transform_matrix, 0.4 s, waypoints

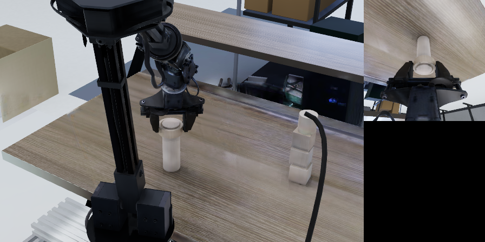R 237 105 97, 31 26 -91, -62 79 2, 40. Camera -404 -333 554, 72 47 -51, 54 -84 0
matrix: -0.725 -0.616 0.309 0.237 -0.558 0.788 0.260 0.105 -0.404 0.016 -0.915 0.097; gripper: 0.040

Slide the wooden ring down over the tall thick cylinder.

matrix: -0.724 -0.624 0.294 0.239 -0.575 0.782 0.243 0.105 -0.382 0.007 -0.924 0.094; gripper: 0.028
